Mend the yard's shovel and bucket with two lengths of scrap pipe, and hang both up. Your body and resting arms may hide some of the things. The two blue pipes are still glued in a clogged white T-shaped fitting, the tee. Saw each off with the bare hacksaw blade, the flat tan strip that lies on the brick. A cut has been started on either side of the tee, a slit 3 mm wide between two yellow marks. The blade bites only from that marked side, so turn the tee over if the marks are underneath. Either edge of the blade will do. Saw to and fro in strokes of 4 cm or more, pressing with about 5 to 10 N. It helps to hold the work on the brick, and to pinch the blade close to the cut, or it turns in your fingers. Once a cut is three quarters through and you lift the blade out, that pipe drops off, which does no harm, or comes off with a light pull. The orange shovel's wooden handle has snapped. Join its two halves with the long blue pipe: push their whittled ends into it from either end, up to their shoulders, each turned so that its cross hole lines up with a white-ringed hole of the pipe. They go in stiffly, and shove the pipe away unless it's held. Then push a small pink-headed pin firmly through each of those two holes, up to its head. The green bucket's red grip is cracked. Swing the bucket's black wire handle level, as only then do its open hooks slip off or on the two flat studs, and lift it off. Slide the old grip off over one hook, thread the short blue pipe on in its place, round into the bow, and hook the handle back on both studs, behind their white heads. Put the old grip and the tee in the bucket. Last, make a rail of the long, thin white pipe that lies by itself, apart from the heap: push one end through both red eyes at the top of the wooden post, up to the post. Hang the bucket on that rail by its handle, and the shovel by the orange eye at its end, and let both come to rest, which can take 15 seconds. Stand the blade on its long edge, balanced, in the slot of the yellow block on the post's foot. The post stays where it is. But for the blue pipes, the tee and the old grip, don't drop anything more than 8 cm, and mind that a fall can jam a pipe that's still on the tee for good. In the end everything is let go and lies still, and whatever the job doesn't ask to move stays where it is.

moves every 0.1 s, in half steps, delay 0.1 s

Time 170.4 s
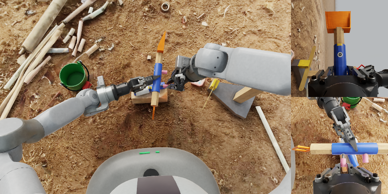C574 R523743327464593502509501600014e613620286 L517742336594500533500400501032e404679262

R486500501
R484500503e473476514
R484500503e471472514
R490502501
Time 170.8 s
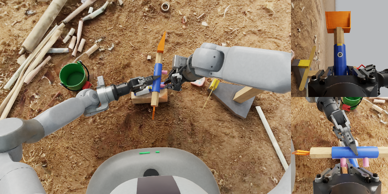C574 R520743328465594502510501600014e610618288 L517742336594500533500400501032e404679262

R492500501
R494500500
R494498500
R494498500
R494498500
R494498500
R494498500
R494498500
R496500500
R496498500
R496498500
R496498500
R494498500
R494498500502498502516
R496500500502498502516
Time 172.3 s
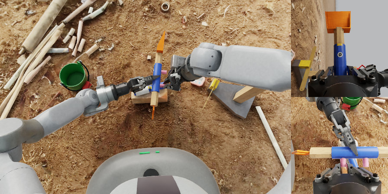C574 R520743328465594503509501600015e609616289 L517742336594501533500400501032e404679262

R496500500500500502514
R502500500500502500505 L490504503
L492504503
L494504504
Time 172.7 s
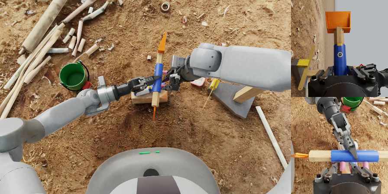C574 R519743328464593503509500600029e609616289 L518741336594500533499400501032e404679262

R504502500 L494504504
R532492496500498498520 L494504504
R559480490500494498520 L494504504
R575474492500496498515 L494504502
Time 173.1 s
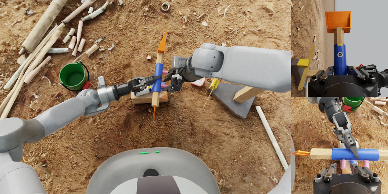C574 R524741327464593502506500600045e611615287 L518741336594500533499400501032e404679262

R553486494500498498505 L494504502
R551498484502488496500 L496504502
R562504473504476496500e522476476
R568506473502480496500
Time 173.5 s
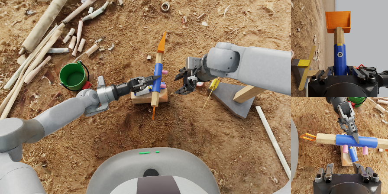C574 R536739323465594500494497600049e618610280 L517741336594500533500400501032e404679262

R569514469502480494500 L498500500510504505490
R567518465504476494500 L498500498521506510490
R565520463502478496500 L498496502523506510490
R565522463502478496500e535508469 L498496500523506508490
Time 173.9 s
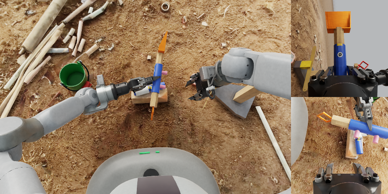C574 R546741318467594498479495598049e622608276 L517741335596501530505401489032e404678263

R567526463504478494500e535512469 L496496500523506508490
R563526461502478496500 L498496500523506510490
R561526459502478496500 L498496502523506510490
R565526463504478494500 L496496502523506508490
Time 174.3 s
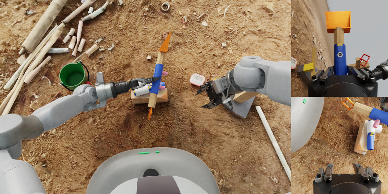C574 R558746311471596496461492592049e628609270 L517741335597503525510405472032e404676264

R563526459502478496500 L496498500523506508490
R563528459502478496500e531514466 L496498500523506510490
R565530461502478494500e531518464 L498496500523506510490
R561530459502478496500 L498494500523506508490
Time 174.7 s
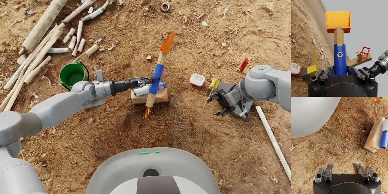C574 R570751304475597494445491583049e633610265 L516741335597506522515412455032e404675266

R561530459502478496500 L498494498523506508490
R563528461502478496500 L498496498523506508490
R563528461502478496500 L498496500523506508490
R565530463502478496500 L498496500523506510490
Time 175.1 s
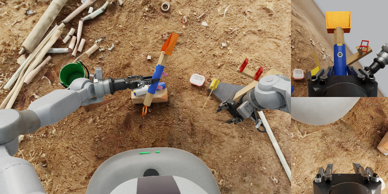C574 R582756296478597492430491571049e637612259 L516740334598508518517422440032e403672267

R567530465502478496500e525518462 L496494500523506510490
R569530467502478496500e525520460 L496494500523506508490e494496496
R542520479500490498500 L500498500514504505490e496504494
R542520477500488498500 L500496502514502505490
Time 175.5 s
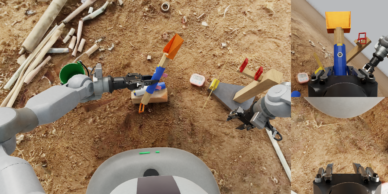C574 R593761290482598490421491560049e641614253 L515739334598511515519432429032e402671267

R556524474502478496500 L498498500519506508490
R571530467502478496500 L498494502523506508490
R544518481500490498500 L498496504514504505490
R544520481500490498500 L498498500514504505490
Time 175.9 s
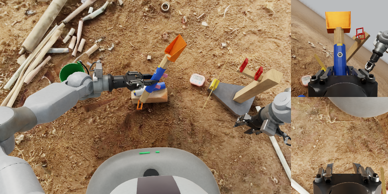C574 R603765285484598489413491549049e643616249 L515739334598514513519443420032e402669268

R556524478502480496500e512516477 L498498498521506508490
R571532465500478494500e514518471 L498496502523506508490
R542520477500488498500 L498496502514502503490
R542520479500488498500 L498498502514502505490
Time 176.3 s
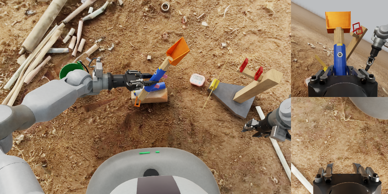C574 R612769282488599489407493536049e645618246 L515738333598517511518455413032e401668268

R556526476502480496500 L496500498519506508490
R571532465500478496500 L498494500523506508490
R544520475498488498500e498498506 L500496504516502505490
R546518477500488496500e495496512 L500496500514504505490
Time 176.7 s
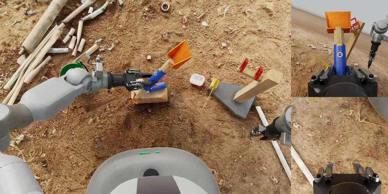C574 R622774277490599488403493523049e645620244 L514739333597521510517467407032e400666269

R558522476502478496500 L498496500520506506490
R573528467500476494500 L498494502524506506490e492496493
R573530467500476494500 L496496502523506508490e490496493
R571530467500478496500 L498492502523504508490
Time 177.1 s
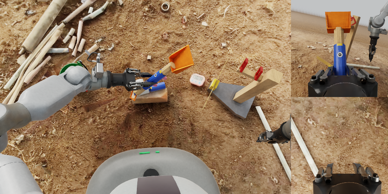C574 R633779273495599489400495505049e645620246 L514739332596525508513483402032e399664269

R573528467500478496500 L500492502525506508490
R573528467500476494500 L500492502526506506490
R573526467502476496500e507520483 L498494502524506506490
R565522469500478496500e510520477 L496496500521506508490
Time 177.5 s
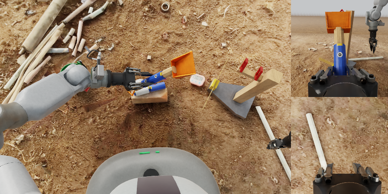C574 R646784267499599489401497486049e645622246 L513739332595529508508501400032e397662268

R546516479502488496500 L500494502514504503490
R533512488502490498500 L502492502510502501490
R533512487502488498500 L500498502512502503490
R535512485500488498500 L500496502512502503490
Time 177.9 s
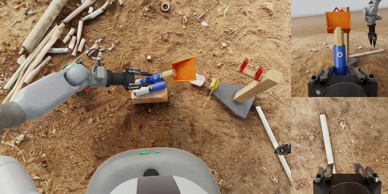C574 R654787264501600491403499477049e646625243 L513738332594532509505511401032e397661268

R529510484500492498500e505512486 L500494502510502503490e495506492
R527508488500494498500e507512483 L500494502508502501490e495508490
R517506491500496500500 L500494502506500500490
R516506495500494498500
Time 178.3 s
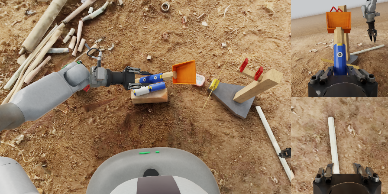C574 R659788262502600491404500472049e647626242 L512738332594533509503517401032e396661267

R516504495 L500496502504500500490
R516504495500494498500e503506490 L500496504506502500490
R517506493 L500494504506502500490
R511504493 L500496504
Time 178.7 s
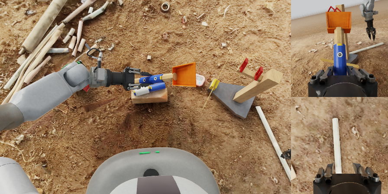C574 R661789261504600491405501468049e647627242 L512738332594534508501519402032e396661267

R506502498 L502496504e498508494
L502496502e499508492
hold
hold
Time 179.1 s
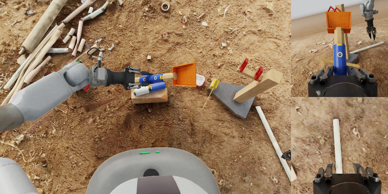C574 R662789261504600491405501468049e647629242 L512738332594534508502520402032e395661266

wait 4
R510526499508494503500 L498498502516504503490
R518552499514490505500 L494498502531508508490
R523558494510494505500 L494496500535510511490
R516550505508496503500 L496494500533512511490
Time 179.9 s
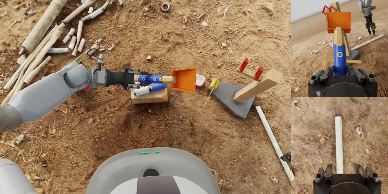C574 R664798260500600498407500465049e646633245 L511738332592537511495537407032e394661266

R509530509504496500500 L500494500520508506490
R504526504 L498494502520506506490e493506487
R502530504 L494498502525508508490e491508483
R500526502 L496494502520506504490
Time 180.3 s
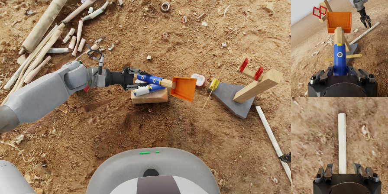C574 R665804260500600499407500463049e643640250 L510738332590541511487552416032e393660264

R502520504 L498494502516506503490
R502520504 L498498502516504503490
R500518502 L498496502514504503490
R500514502 L498496502512504503490
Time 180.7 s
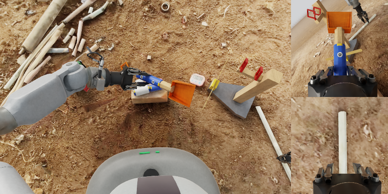C574 R665808260500600499407500463049e642645252 L509738332590542512482561422032e392660263

R500514502 L498496502512504503490
R500510500 L500494504510502501490
R500504502500500500460 L496494506520508504490
R500502504502500500460 L492496505532512506490
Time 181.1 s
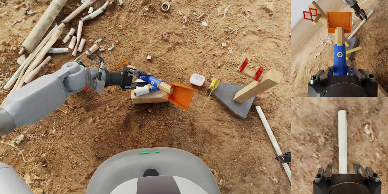C574 R665810261500600499407500463040e641647253 L509738332589543513477568430032e391660262

R500500502500500500460 L494496506520506504490e495508488
R500500498500500498479 L500494502e499508492
R502500498500500498479
R500500500500500500479
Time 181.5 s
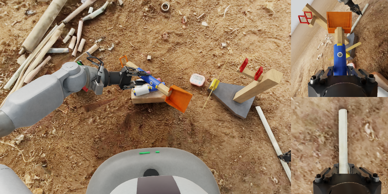C574 R665810261501600500407501463021e641647253 L508737333589544514474573437032e390660261

hold
hold
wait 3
R502470500 L496498502510504503490
R502440500 L494500504518508503490
